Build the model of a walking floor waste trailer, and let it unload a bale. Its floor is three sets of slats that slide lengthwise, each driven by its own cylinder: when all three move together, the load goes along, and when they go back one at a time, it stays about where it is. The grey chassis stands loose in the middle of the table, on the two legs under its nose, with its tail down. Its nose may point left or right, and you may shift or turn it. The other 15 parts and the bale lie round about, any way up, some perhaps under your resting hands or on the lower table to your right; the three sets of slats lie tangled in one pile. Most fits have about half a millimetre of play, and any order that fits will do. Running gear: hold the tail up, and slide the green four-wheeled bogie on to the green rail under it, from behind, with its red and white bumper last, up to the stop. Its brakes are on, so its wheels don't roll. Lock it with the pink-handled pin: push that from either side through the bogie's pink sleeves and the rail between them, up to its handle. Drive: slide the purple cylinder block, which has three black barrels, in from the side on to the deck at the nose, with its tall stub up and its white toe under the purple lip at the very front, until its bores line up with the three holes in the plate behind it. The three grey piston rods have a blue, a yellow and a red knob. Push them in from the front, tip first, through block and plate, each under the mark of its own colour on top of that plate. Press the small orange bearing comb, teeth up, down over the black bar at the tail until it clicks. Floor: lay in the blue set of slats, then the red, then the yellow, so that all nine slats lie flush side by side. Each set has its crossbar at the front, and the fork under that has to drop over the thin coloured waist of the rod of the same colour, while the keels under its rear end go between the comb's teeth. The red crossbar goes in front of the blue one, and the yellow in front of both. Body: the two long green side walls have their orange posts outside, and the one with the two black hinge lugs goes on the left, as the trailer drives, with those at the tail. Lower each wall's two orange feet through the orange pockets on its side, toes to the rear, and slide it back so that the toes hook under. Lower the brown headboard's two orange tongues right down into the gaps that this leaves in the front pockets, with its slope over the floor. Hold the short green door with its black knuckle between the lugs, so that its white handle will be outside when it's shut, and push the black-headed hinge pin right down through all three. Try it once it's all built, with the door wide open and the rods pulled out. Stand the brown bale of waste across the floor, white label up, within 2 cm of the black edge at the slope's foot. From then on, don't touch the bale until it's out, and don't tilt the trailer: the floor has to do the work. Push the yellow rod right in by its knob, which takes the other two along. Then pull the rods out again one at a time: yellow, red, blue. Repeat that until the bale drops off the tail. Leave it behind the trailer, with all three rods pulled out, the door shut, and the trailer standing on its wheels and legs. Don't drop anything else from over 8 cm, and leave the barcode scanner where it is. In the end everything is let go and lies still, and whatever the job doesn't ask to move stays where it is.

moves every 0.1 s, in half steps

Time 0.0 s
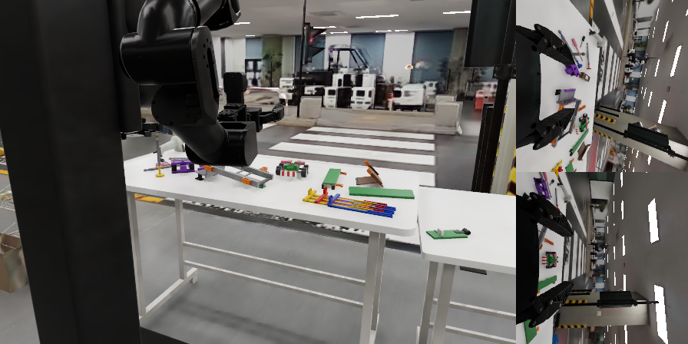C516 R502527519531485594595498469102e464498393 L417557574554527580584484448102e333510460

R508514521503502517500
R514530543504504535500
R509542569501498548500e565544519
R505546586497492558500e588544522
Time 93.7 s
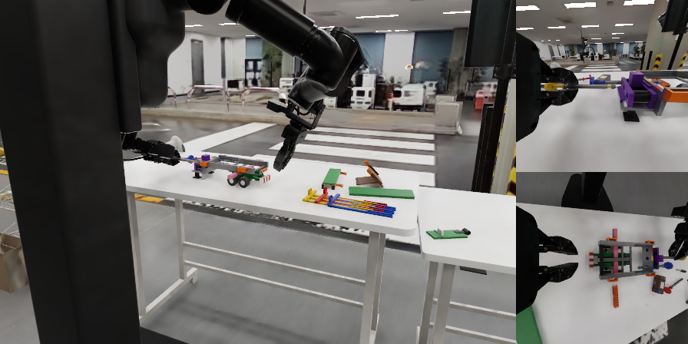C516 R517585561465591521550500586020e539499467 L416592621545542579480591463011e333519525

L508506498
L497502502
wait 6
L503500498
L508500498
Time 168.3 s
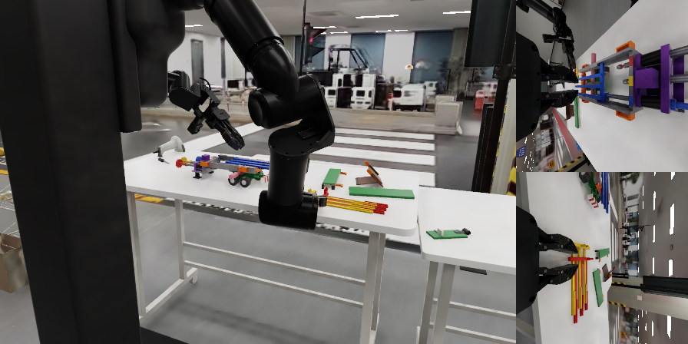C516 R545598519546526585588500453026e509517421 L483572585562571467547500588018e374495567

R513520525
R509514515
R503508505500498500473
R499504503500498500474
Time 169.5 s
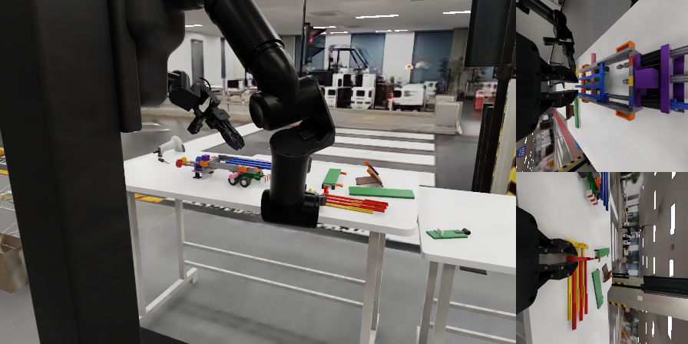C516 R546597521546526585588500453012e511517422 L483572585562571467547500588018e374495567

R499446503
R499446503
R498466504
R499484503
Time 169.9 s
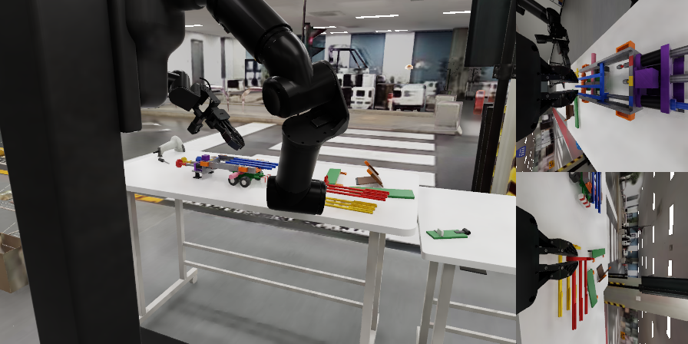C516 R546590522545526585588500453012e516511419 L483572585562571467547500588018e374495567

R501496502
R504496502
R504496502
R504494502
R504496502
R501496502
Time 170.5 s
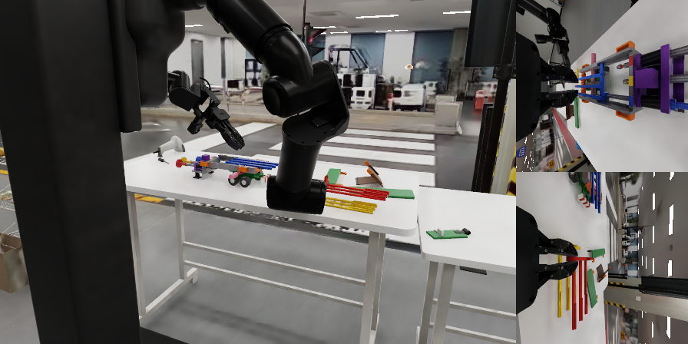C516 R546590522545526585588500453012e516511419 L483572585562571467547500588018e374495567

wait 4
R495472508 L493476500496500498500
R488444514501500502490 L486452499
R479422543511498514490 L486424492491496489500
R475420564517496525490 L495408475484492481500
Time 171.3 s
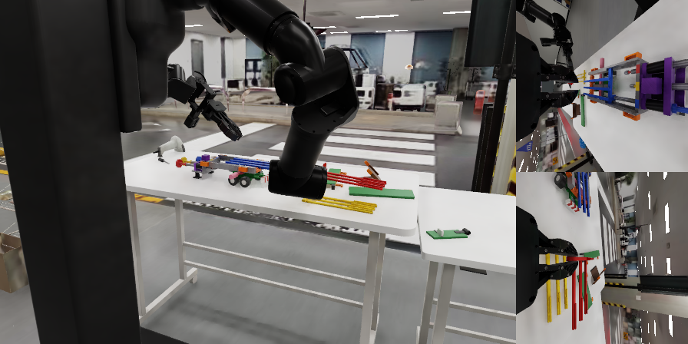C516 R544578527544525586588508453012e521505417 L481561584567565464544503590018e367492568

R473416579521494532490 L492404475485488479500
R470414583524494537490 L491402473485486479500
R463414585526494540490 L488402477488482479495
R459418583526492543490 L489406481491478482495
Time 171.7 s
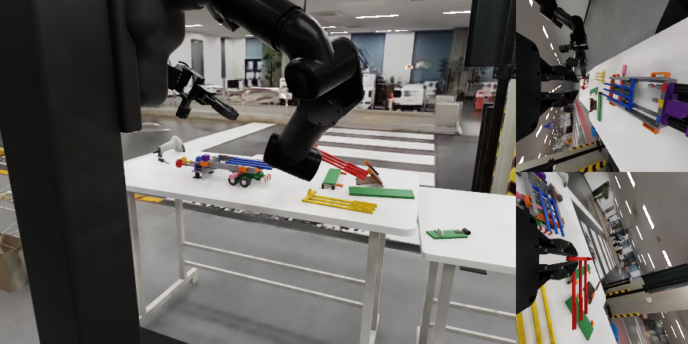C516 R538562543534521592583539460012e526502420 L478541581580551468533507594016e353490567

R451418578526490547490 L500422481495476484500
R445416575525488550490 L514436480499476487500
R433418568523486554490 L528472476499486494500
R428418562524484556490e496510505 L534500479
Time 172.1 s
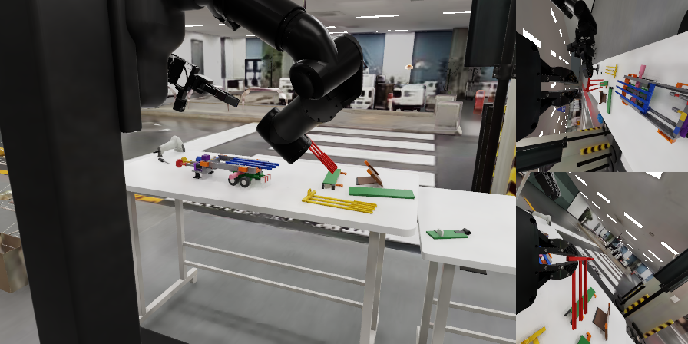C516 R527547557520516597564573475012e528502422 L482531578587545479520506598014e346489565

R419424548522484559490e490510499 L525508487
R417430536519484563490 L507508496
R407440520514484562490 L498506501
R403446509511484561490 L500506500
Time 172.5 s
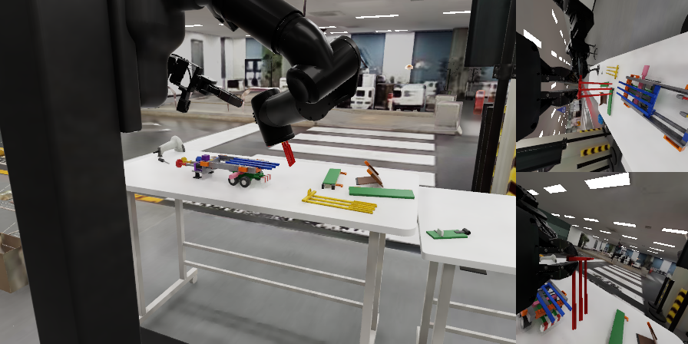C516 R510535563504510599527596489012e526504422 L484531577587544479520506598013e349490565

R407460500507486551490 L499506498
R414468496503488540490 L499506498
R429476503502492522490 L499504498
R439478511502496508490
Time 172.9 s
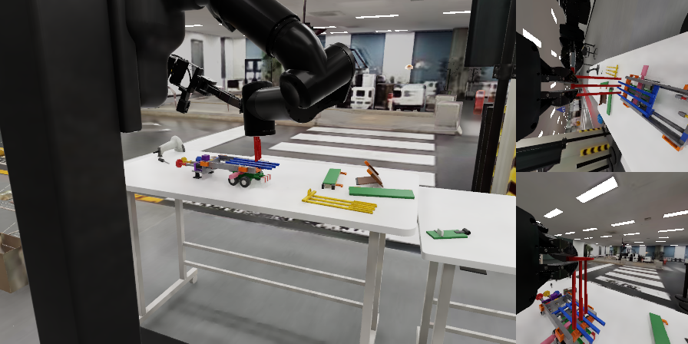C516 R495529564496508600506600492012e523506421 L484532577587545479520506598013e349490565

R467486511
R486492504
R496498500
R496498500
R496498500
R496498500
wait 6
L514510496
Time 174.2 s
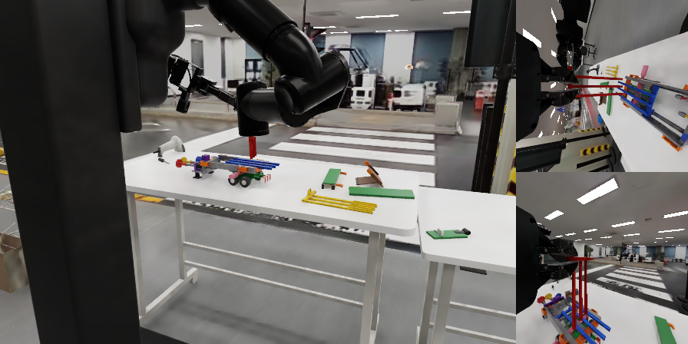C516 R492528565496507600505600493012e521508422 L484532577587545479520506598013e349491565

L525516495
L526518494497502499500
L514510501
L512508500
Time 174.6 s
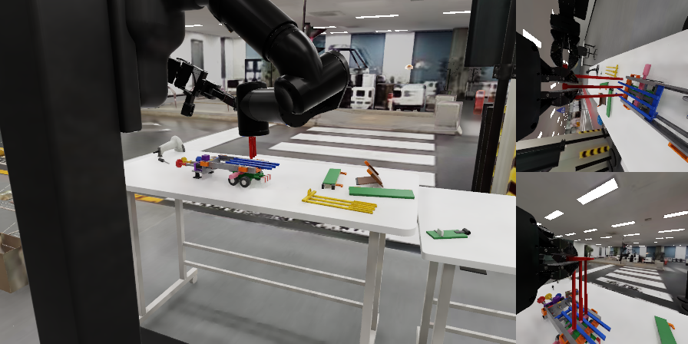C516 R492528565495507600505600493012e521508422 L488535576587545478521507598013e353492565

L513508499
L517508497
L513508499
L512504500
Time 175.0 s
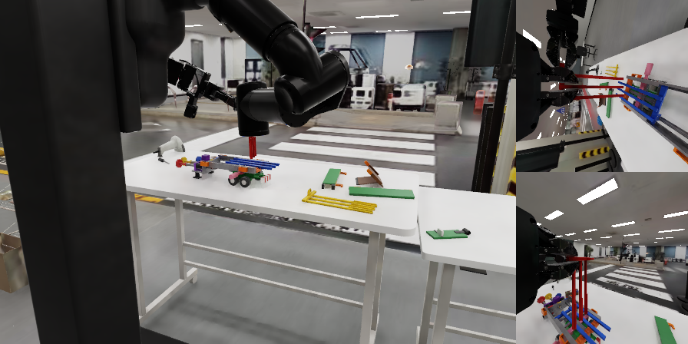C516 R492528565495507600505600493012e521508422 L491537575587544478521507597013e356494565

L512504500
L512506500
L507504500
L503502501500500500486
